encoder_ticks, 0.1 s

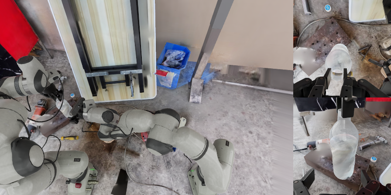R joints 68 51 -4 -83 -16 196 16, 341 459 214, 33 81 -48, 93 -37 0, 88. L joints 2 -26 16 -140 9 114 13, 383 528 310, -1 1 -100, -2 -100 -1, 27. Camera -159 -46 1240, 51 2 -86, 1 -100 -1
2820,2632,2004,1105,1869,4273,2226,88,2072,1749,2228,454,2149,3346,2199,27

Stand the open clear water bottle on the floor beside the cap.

2824,2547,2003,989,1861,4270,2227,88,2088,1816,2238,516,2130,3349,2143,0
